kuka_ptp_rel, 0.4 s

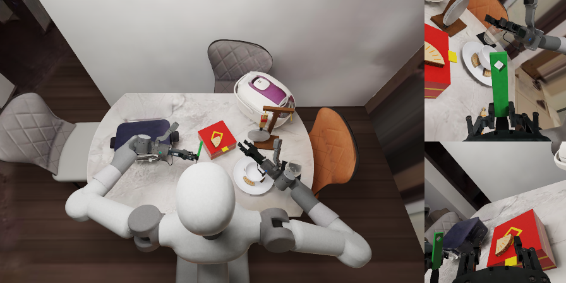R joints -25 70 -7 -122 92 -9 15, 420 -160 204, 75 67 -2, 54 -63 -56, 50. L joints -63 63 77 -97 -87 39 -54, 359 82 189, -10 -95 -29, -68 -15 71, 20. Camera -95 -10 1202, 47 1 -88, 0 -100 -1

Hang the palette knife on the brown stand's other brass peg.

R: PTP_REL {A1 21.40, A2 -12.29, A3 -13.15, A4 10.29, A5 5.60, A6 25.43, A7 17.28}
R: GRIP(50.3)
L: PTP_REL {A1 10.65, A2 -6.36, A3 -6.53, A4 -1.71, A5 -14.90, A6 -6.96, A7 9.86}
L: GRIP(6.6)
